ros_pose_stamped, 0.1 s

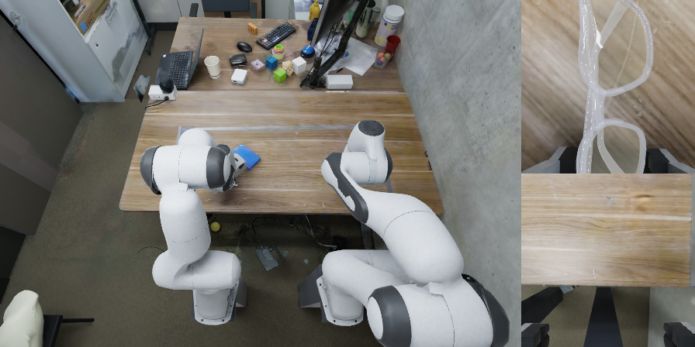R 329 -252 296, -2 -3 -100, 1 -100 3, 78. L 442 213 18, 1 0 -100, 70 -72 0, 42. Camera -122 47 1192, 46 2 -89, 0 -100 -2
right_pose: {position: {x: 0.3290, y: -0.2517, z: 0.2963}, orientation: {x: 1.000, y: 0.005, z: -0.012, w: 0.015}}
right_gripper: {position: 0.0780}
left_pose: {position: {x: 0.4423, y: 0.2129, z: 0.0182}, orientation: {x: 0.927, y: 0.376, z: 0.002, w: 0.002}}
left_gripper: {position: 0.0417}

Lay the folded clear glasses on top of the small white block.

left_pose: {position: {x: 0.4410, y: 0.2443, z: 0.0604}, orientation: {x: 0.921, y: 0.390, z: -0.009, w: -0.012}}
left_gripper: {position: 0.0393}
